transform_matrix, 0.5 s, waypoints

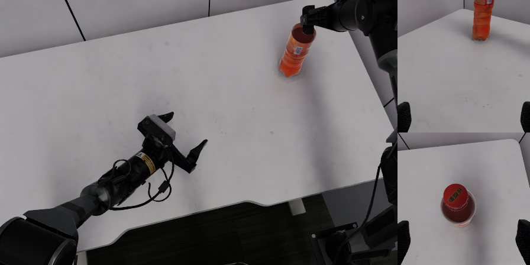R 463 -356 290, 58 -6 -81, -11 -99 0, 94. L 337 -11 135, 53 -76 -38, -82 -58 1, 99. Camera 14 34 954, 35 -8 -93, -23 -97 0
right matrix: 0.809 -0.110 0.578 0.463 -0.092 -0.994 -0.060 -0.356 0.581 -0.004 -0.814 0.290; gripper: 0.094
left matrix: 0.225 -0.816 0.533 0.337 -0.308 -0.579 -0.755 -0.011 0.924 0.006 -0.381 0.135; gripper: 0.099

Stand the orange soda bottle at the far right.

right matrix: 0.819 -0.103 0.565 0.459 -0.086 -0.995 -0.057 -0.356 0.568 -0.002 -0.823 0.289; gripper: 0.095
left matrix: 0.218 -0.816 0.536 0.337 -0.300 -0.578 -0.759 -0.012 0.929 0.005 -0.370 0.138; gripper: 0.100
